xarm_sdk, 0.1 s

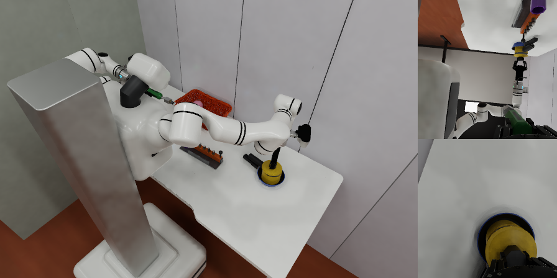R 369 -373 101, 0 1 -100, -93 -36 0, 30. L 217 177 322, 2 -99 -11, 99 3 -10, 28. Camera -392 -618 1027, 55 43 -72, 62 -79 0
right.set_servo_cartesian([368.9, -373.1, 100.8, 179.9, 0.6, -68.9])
right.set_gripper_position(411)
left.set_servo_cartesian([216.6, 176.7, 321.8, -137.8, 81.2, 133.6])
left.set_gripper_position(386)

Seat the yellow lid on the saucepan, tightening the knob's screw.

right.set_servo_cartesian([370.2, -375.7, 93.5, 179.9, 0.6, -68.8])
right.set_gripper_position(0)
left.set_servo_cartesian([216.6, 176.6, 321.7, -138.0, 81.1, 133.4])
left.set_gripper_position(8)
